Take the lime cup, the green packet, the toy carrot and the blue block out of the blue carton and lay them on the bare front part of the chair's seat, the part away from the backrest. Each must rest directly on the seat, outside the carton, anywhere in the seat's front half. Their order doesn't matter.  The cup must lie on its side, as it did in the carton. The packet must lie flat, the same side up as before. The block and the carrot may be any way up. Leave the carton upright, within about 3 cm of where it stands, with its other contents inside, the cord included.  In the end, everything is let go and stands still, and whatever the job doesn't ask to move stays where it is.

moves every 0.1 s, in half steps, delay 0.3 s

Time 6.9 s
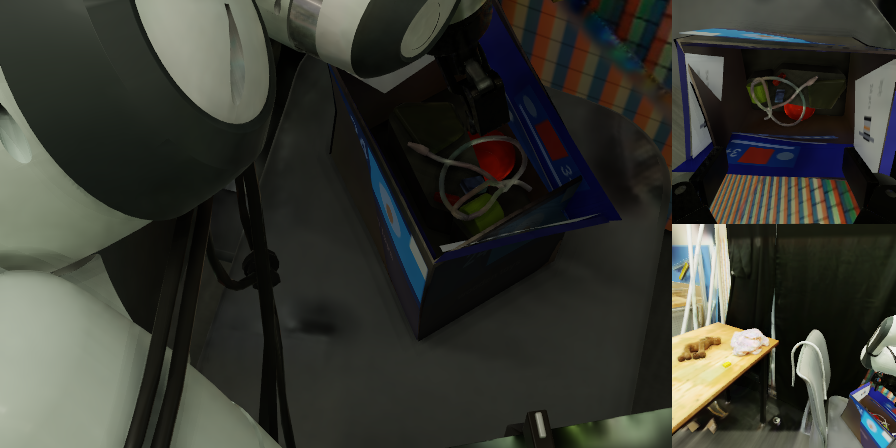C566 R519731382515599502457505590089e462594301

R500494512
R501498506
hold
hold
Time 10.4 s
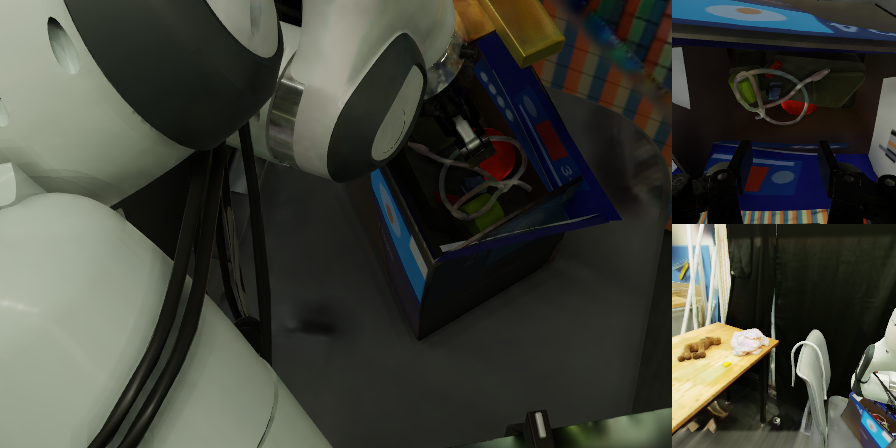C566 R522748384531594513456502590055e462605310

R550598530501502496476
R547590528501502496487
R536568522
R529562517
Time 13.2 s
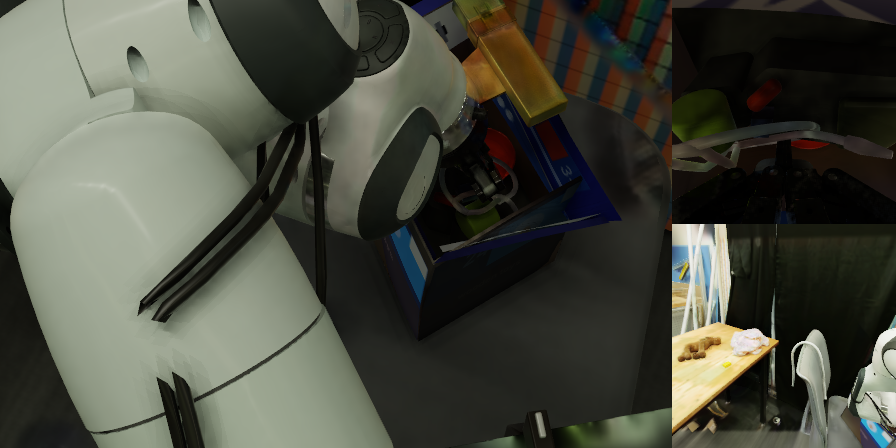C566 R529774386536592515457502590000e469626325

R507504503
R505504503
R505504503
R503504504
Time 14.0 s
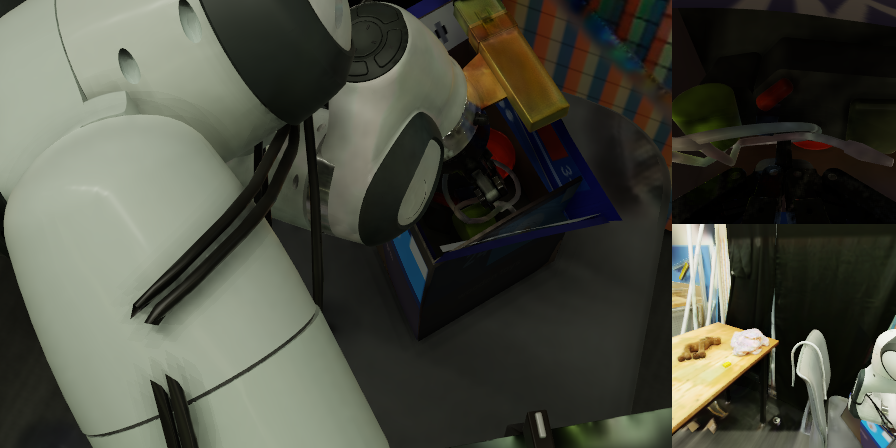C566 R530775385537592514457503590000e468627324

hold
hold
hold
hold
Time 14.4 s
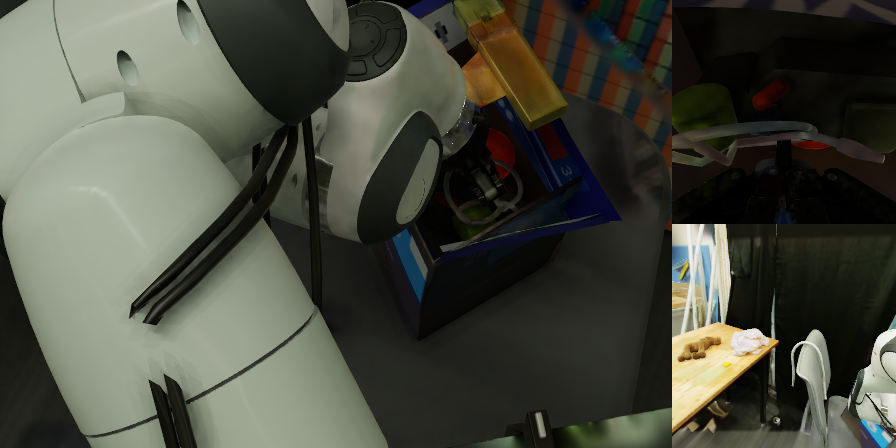C566 R530775385537592515457503590000e468627324

R509504507
R520506511
R526508512504498499500
R531510513508498497500
R531510513511496496500
R527510514513494496500
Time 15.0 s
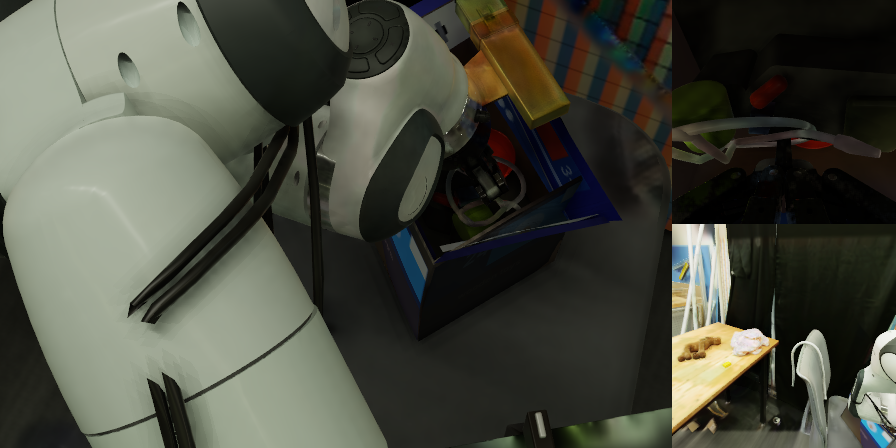C566 R531775386537592514458503591000e468628325

R516510511511494496500
R510506509508494499500
R489478506506494499500
R470450501504494499500
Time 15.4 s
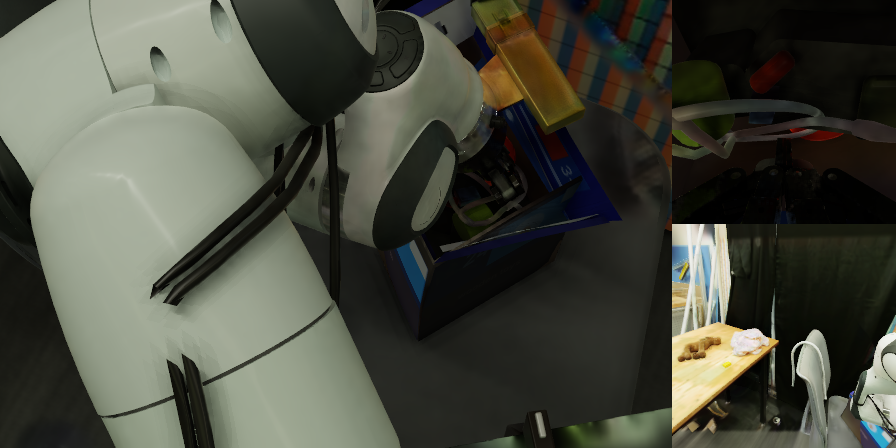C566 R535776387539591517458501591000e471629326

R452418494495492505500
R438390484485488509500
R428368470470486517500
R424356460461482523500
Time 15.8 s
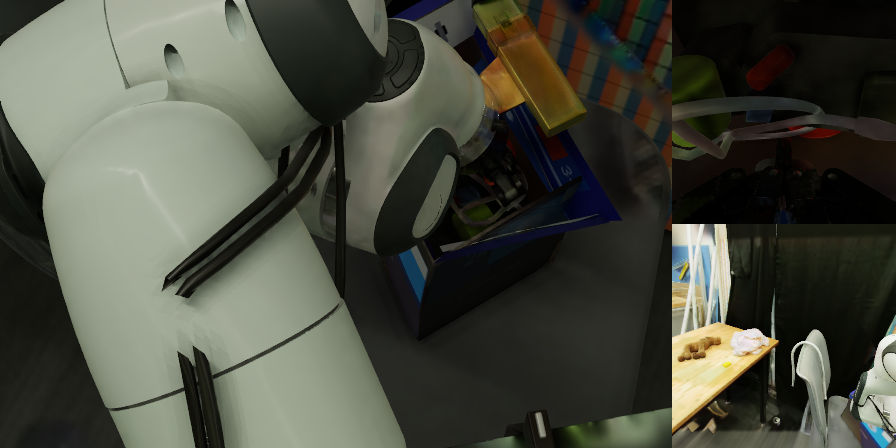C566 R536776388540590519458499591000e473630327

R425352452456480526500
R430354445454478526500
R453396449467484518500e535386441
R474436456480490512500e536422463
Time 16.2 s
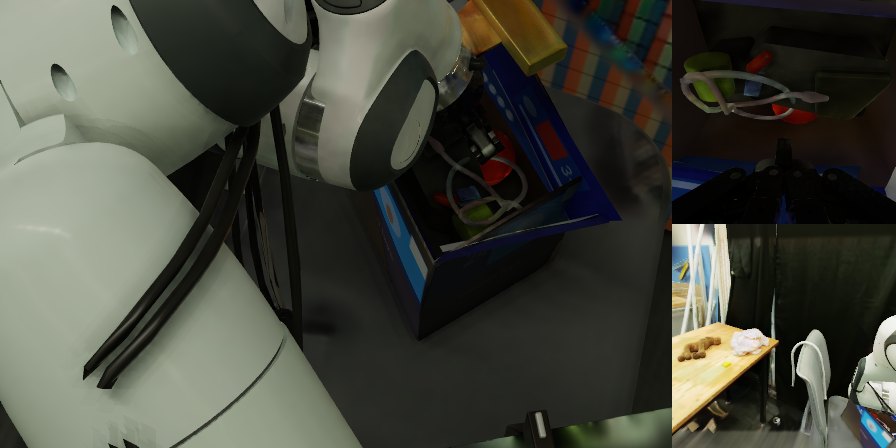C566 R526760389533594510452507587000e464616318

R491474461489494506500
R502492465494498503500
R504498473
R503496479
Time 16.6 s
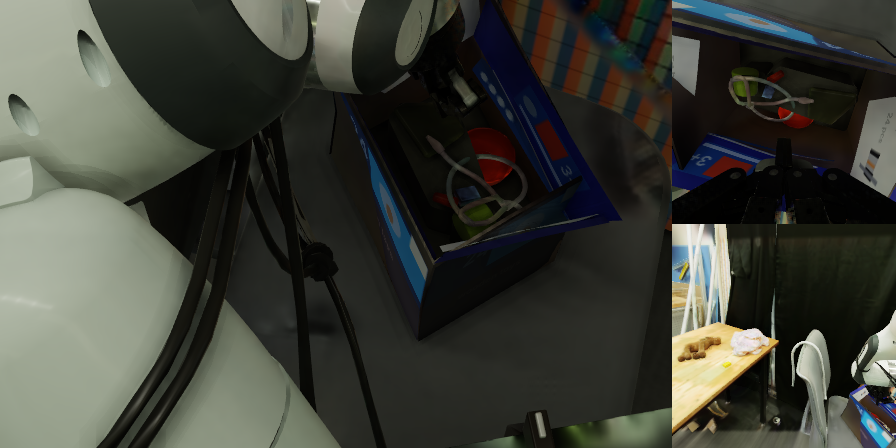C566 R518744386525597498445516582000e464603310

R500494488
R495492495
R496492501
R496496503
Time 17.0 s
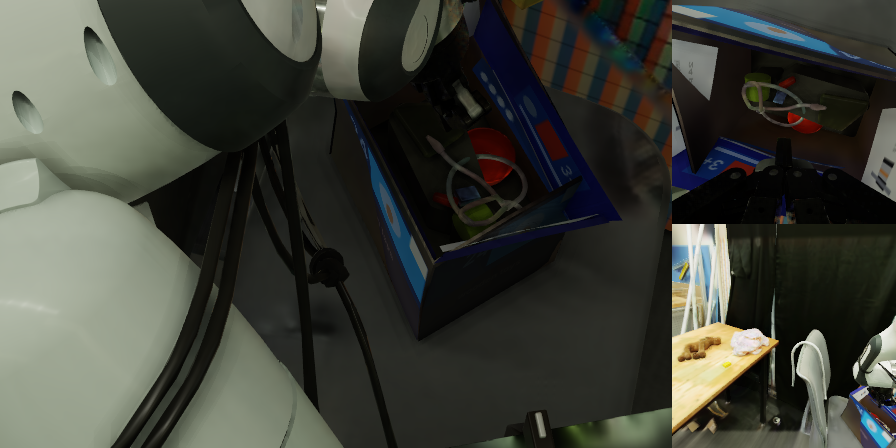C566 R519745383525597496444518581000e465602310

hold
R502504502
R502504502
R504504501
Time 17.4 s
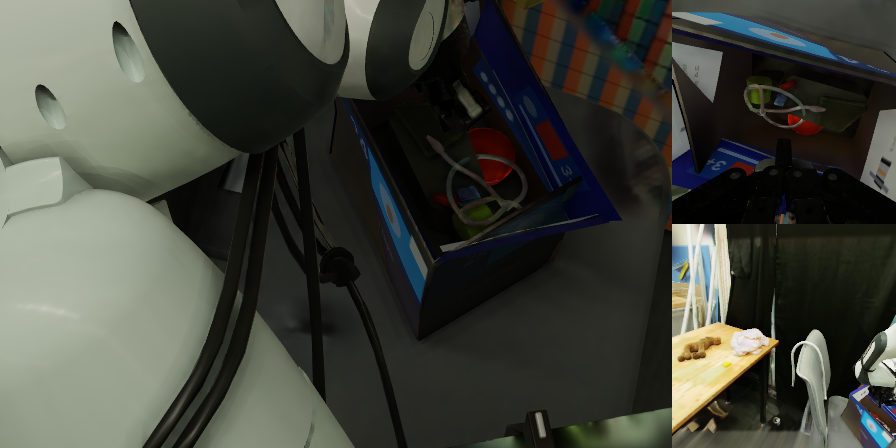C566 R518743382523597496444517581000e467599309

R504504501
R504504501
R504504501
R504504501
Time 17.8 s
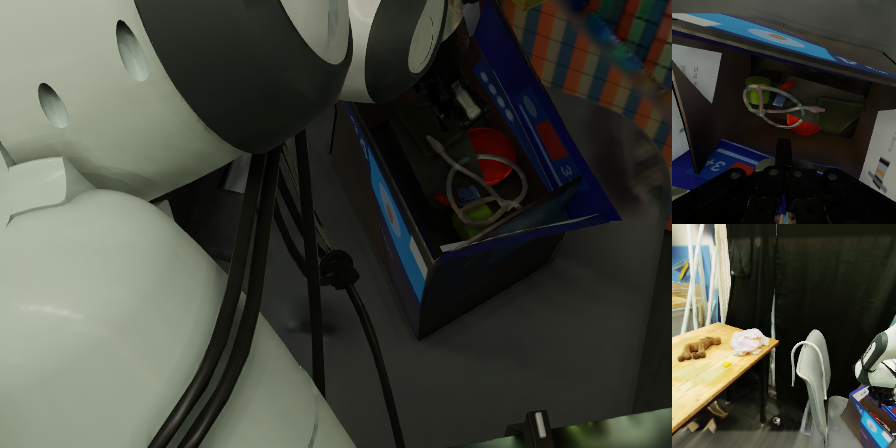C566 R518743382523597497444516581000e468599309

R502504502
R521524490495508497526
R539546479493518495526
R554564471491528495524
R543556480491522497514
R536564486493522497518
R529566491496520499513
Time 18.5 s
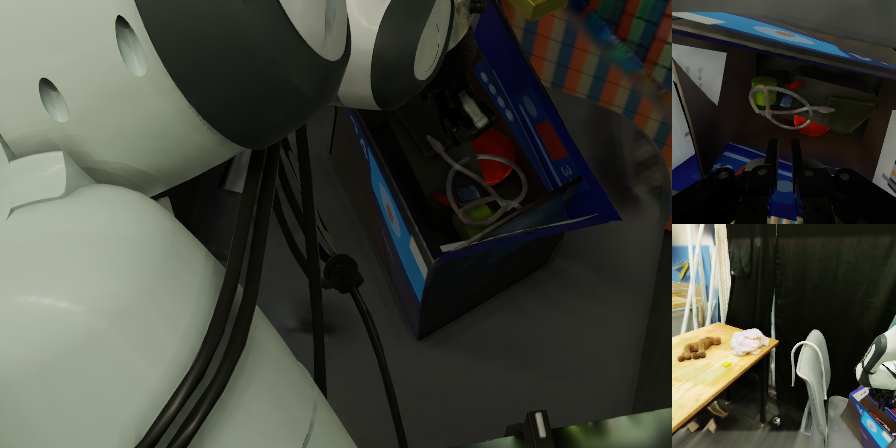C566 R521746380525597494448518583018e468601310

R523566492496520499511
R518566497499514496500
R512560502501508496500
R505554507503504495500
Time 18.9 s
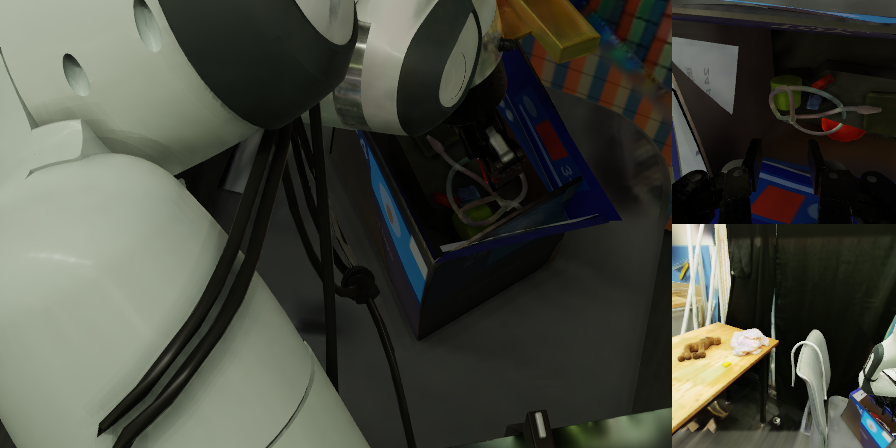C566 R528754375527596489456522587040e468606315

R502546510504504497500
R502534512
R502528512504502499500
R502524512
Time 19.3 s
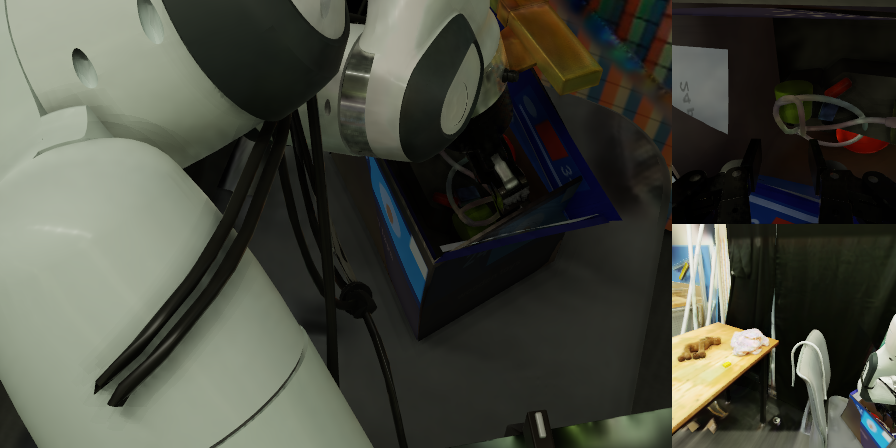C566 R531763372529595486461525589041e468613319

R502524510
R502524510504504499500
R503526508
R503522508
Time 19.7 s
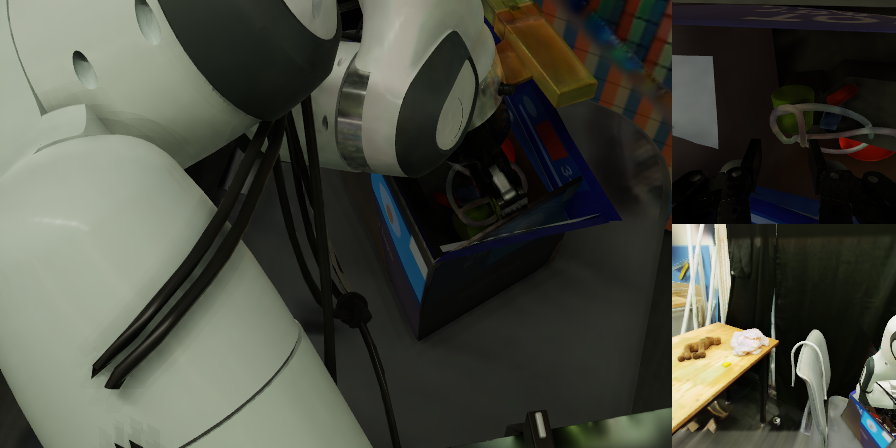C566 R531766372530594487462525589041e467617320

R501518508
R501514508
R501510506
R501510506
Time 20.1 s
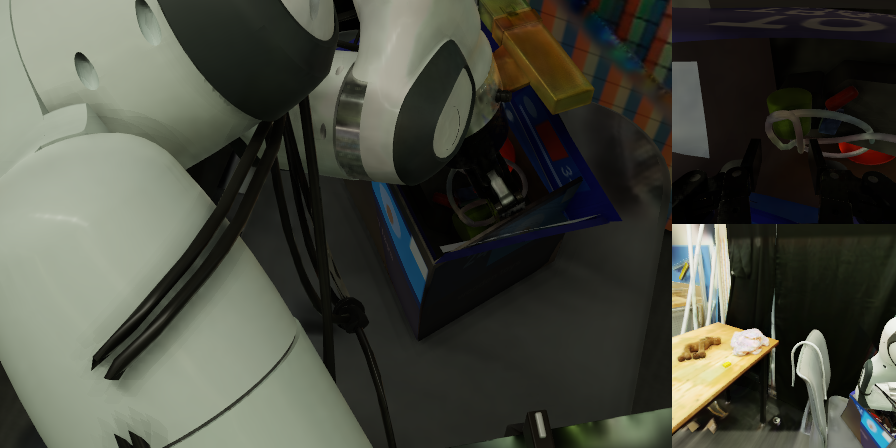C566 R531768372531594487462525589041e467618321

R501508506
R501508506
R501506504
R501504504
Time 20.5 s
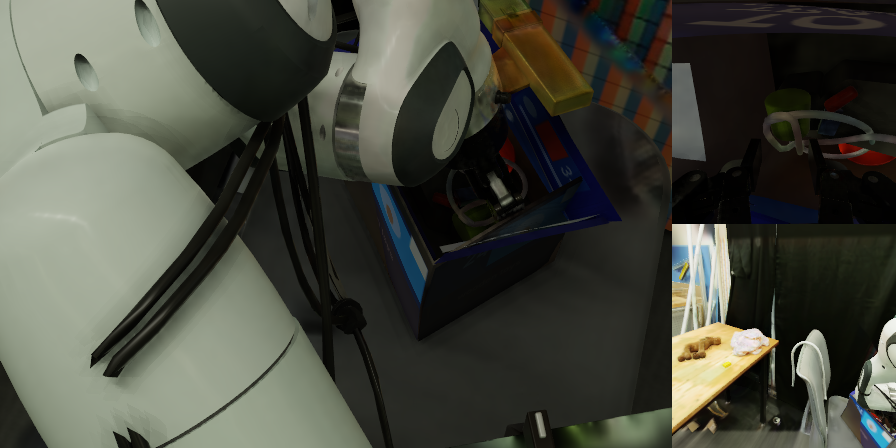C566 R531769373531594487463524590041e467619321

hold
hold
hold
R498496500
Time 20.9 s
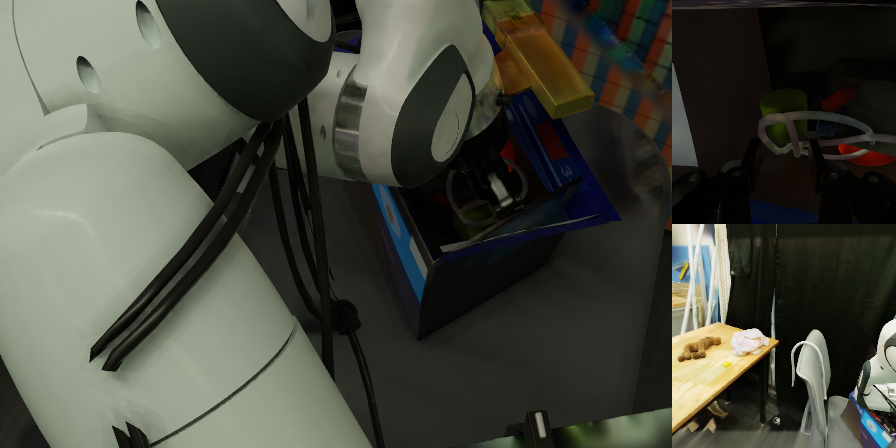C566 R532770373531594488464524590041e467621322

R498496498
R498496498
R498496498
R498496498
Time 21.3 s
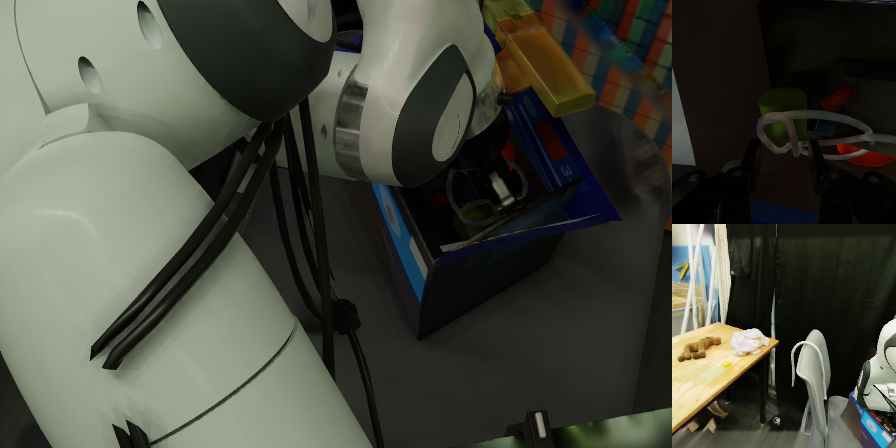C566 R532770373531594488463524590041e467621322

R498496498
R498496498500500500460
R498496498500500500460
R498496498500500500463
R498496498500500500473
R498496498500500500476
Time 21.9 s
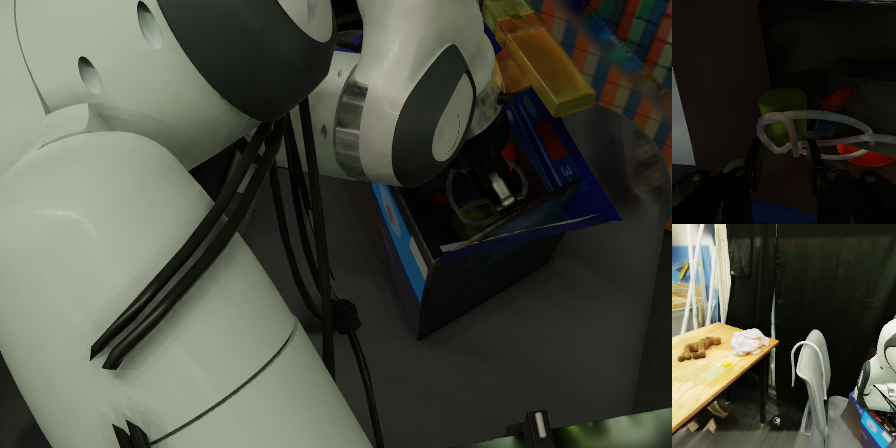C566 R532770373531594488463524590033e467621322

R498496498500500500476
R498496498500500500476
R498496498
R498498498
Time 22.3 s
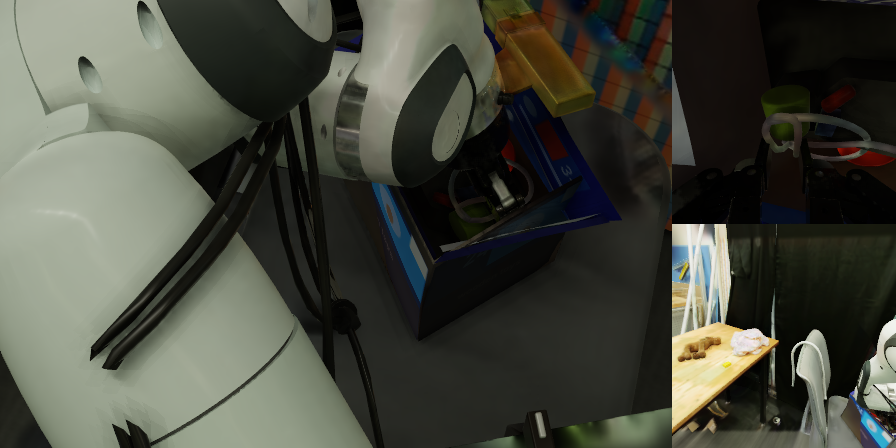C566 R532770373531594488463524590025e467621322

R499498496
R499498496
R499500494
R499500496
R499498496
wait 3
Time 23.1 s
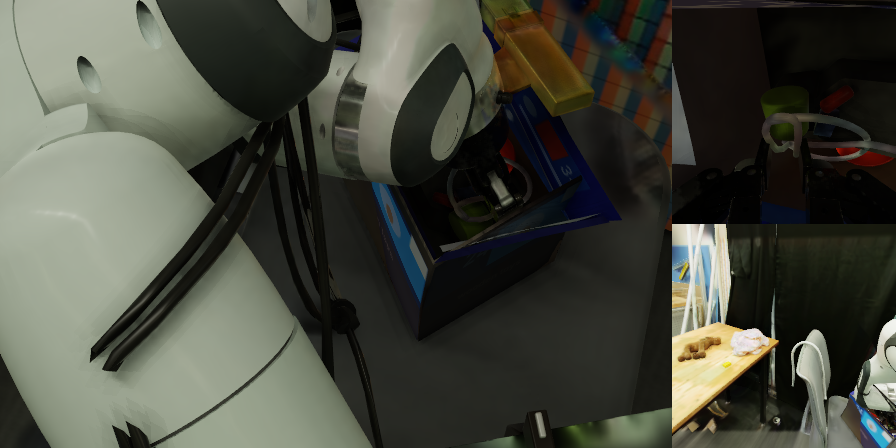C566 R532770373531594488463524590025e467620321

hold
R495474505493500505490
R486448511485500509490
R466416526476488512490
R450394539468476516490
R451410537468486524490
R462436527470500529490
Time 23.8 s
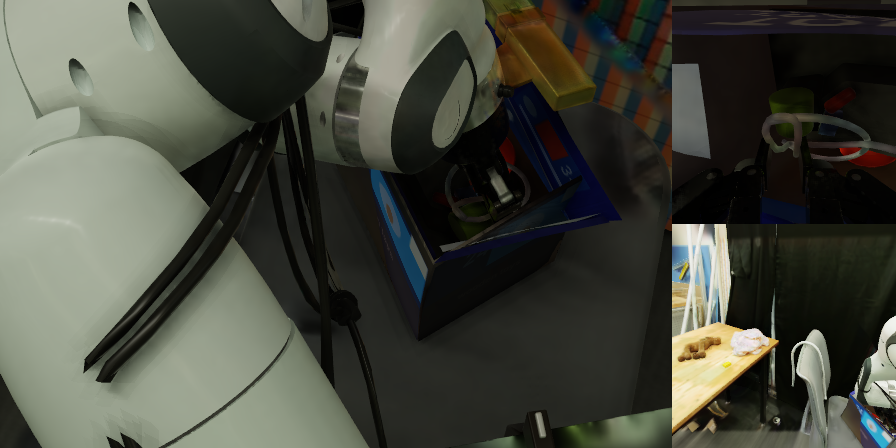C566 R530766373528594483463527589025e467618320

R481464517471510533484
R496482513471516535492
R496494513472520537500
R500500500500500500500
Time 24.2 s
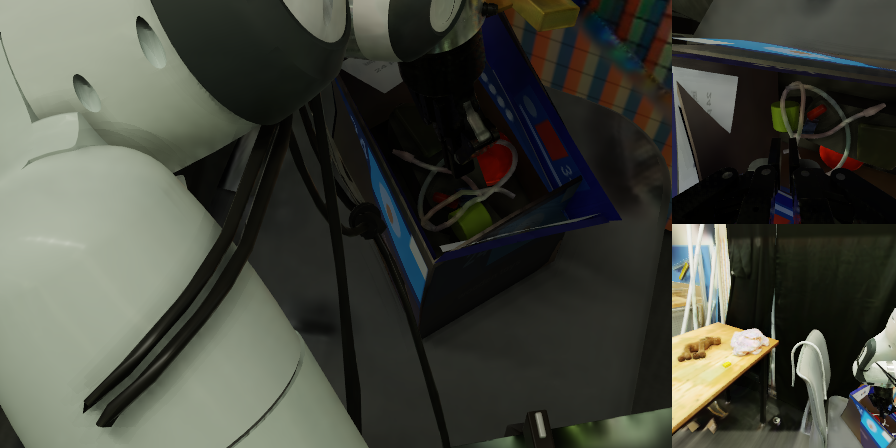C566 R521753376516594469455535582005e469610318

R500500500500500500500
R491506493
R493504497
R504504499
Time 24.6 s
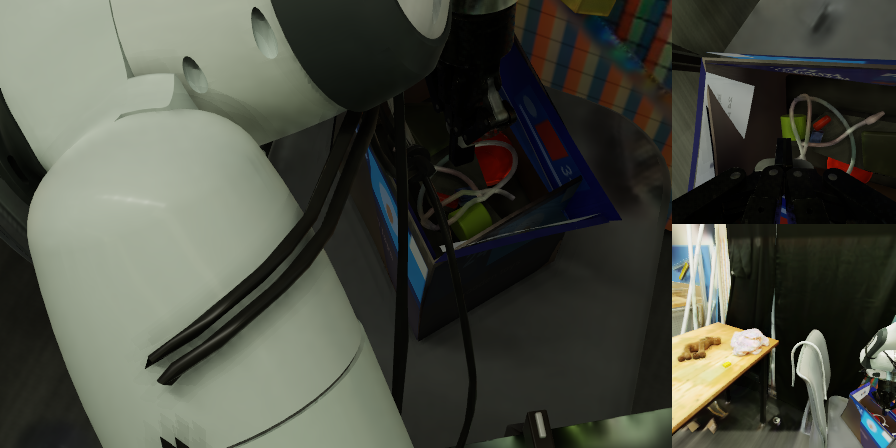C566 R521749375501591459457537582001e478610321

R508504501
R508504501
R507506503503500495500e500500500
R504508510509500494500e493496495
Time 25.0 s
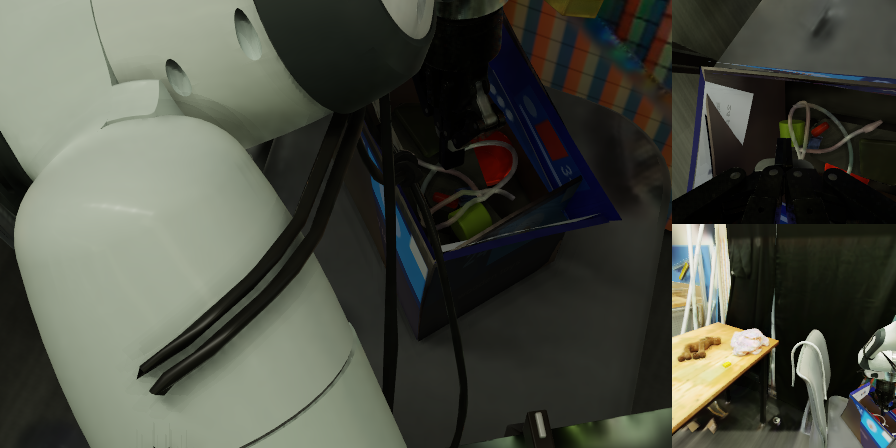C566 R519749374502591459456537582001e476609320

R499510520521498490500e480490487
R495510531532496486500e466484477
R490506536542496483500e452478466
R492496534547496480500e442474459
R501484528549496478500e439470452
R510470521551496475500e443468449
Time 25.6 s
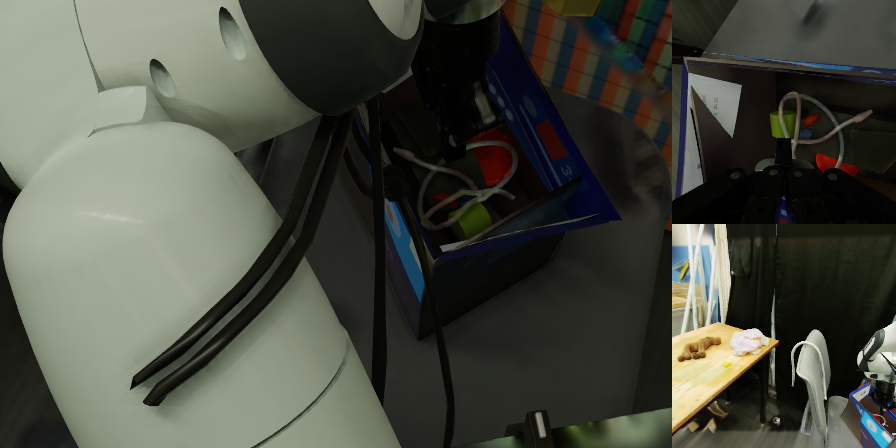C566 R519750378506595468456531584001e474608318

R519458515549496476500e451468450
R523452506543496477500e459470452
R523452502535496480500e469474459
R520460501524498484500e479480469
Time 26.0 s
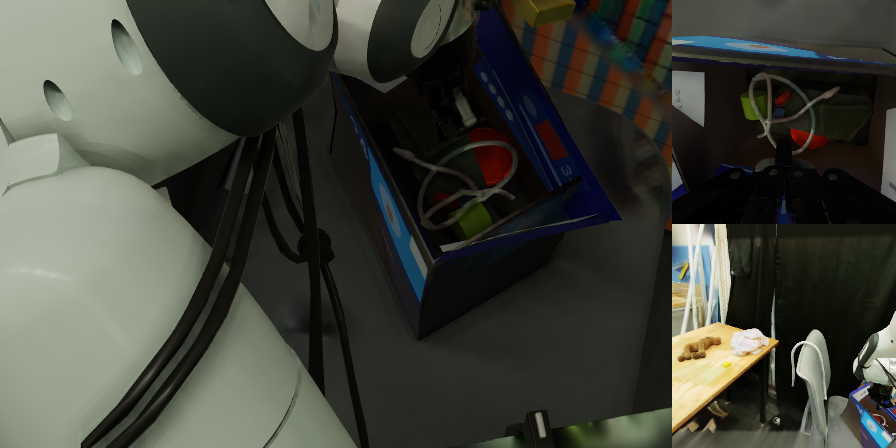C566 R518749383516598489457517589001e467605313

R514472502514498489500e489486482
R509480505509498494500
R508486509508500497500
R506488511508500499500
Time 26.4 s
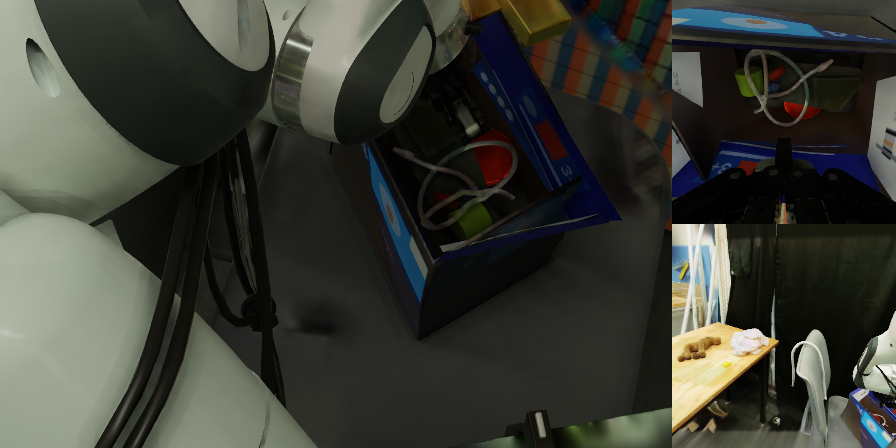C566 R521744383527596507457506590001e461602307

R504490511506500499500
R504490511506500499500
R502492510
R501496508
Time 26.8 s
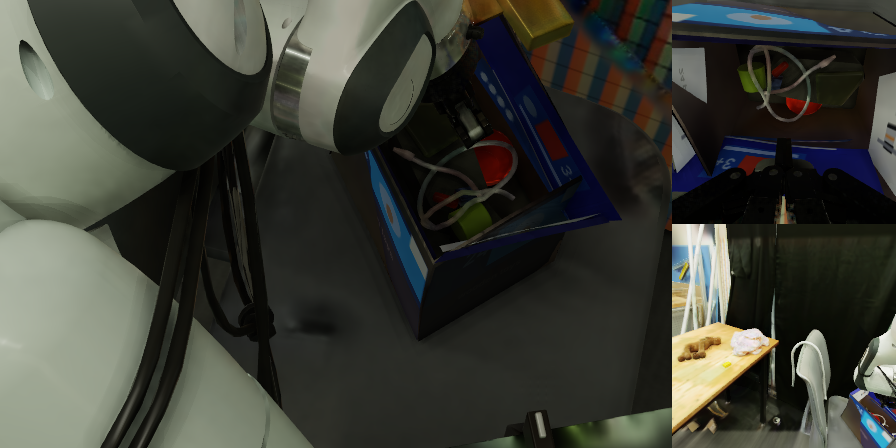C566 R521743382528596509457504590001e461601306

R501498504
hold
hold
hold
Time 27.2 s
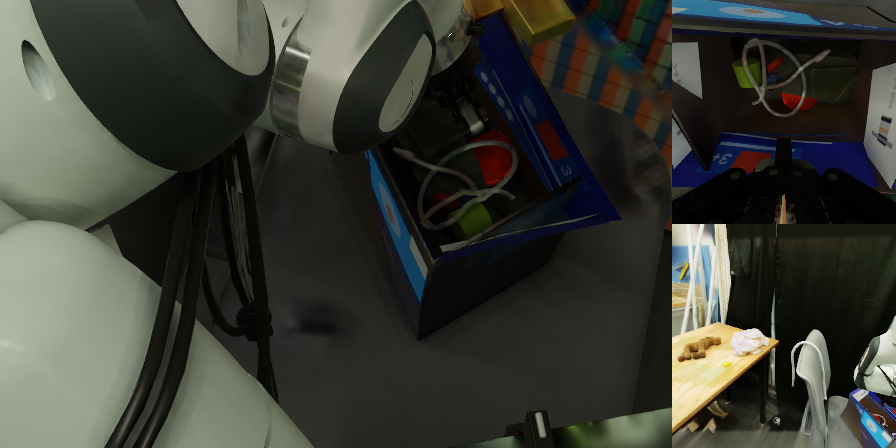C566 R522742384529595511458503590001e461601306

R496518489487500508514
R490536479475504518511
R487552470464506526519
R486560476459508531509
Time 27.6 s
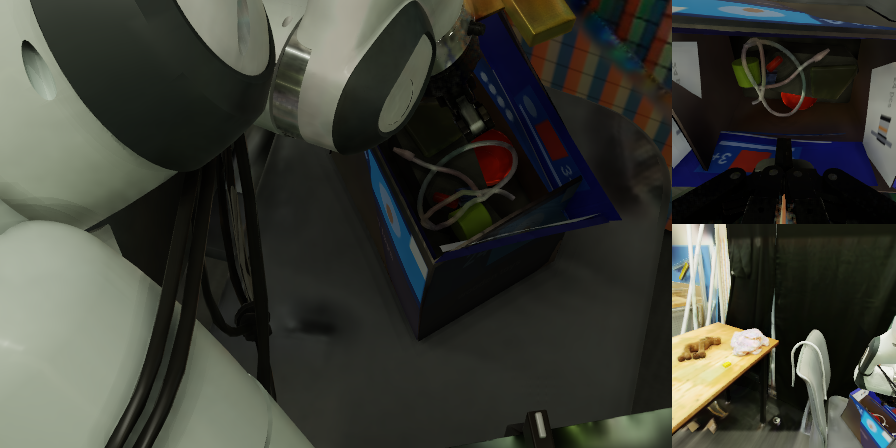C566 R522741384529595511458502590001e461601306

R490564479457506532519
R494568479454506530511e567550570
R498578478461504523514e556560568
R498584478468502516500
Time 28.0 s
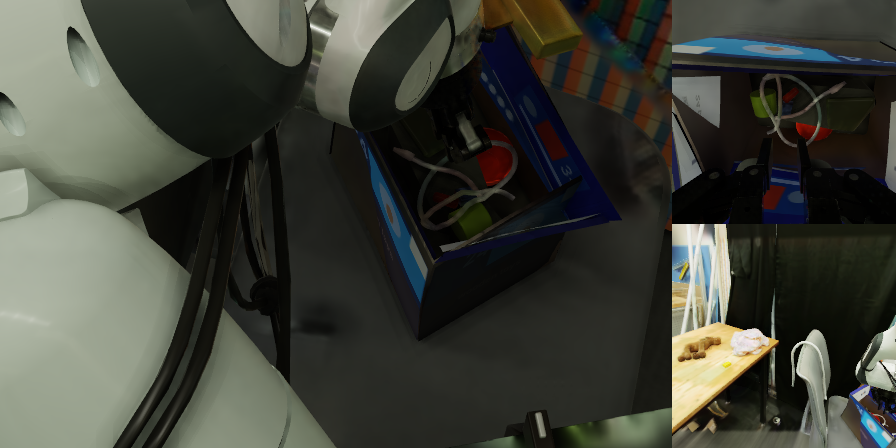C566 R518747378515599495460511591023e465601309

R501572484477500506500
R501570484484498501500
R500564486487498496500
R500560486491500495500
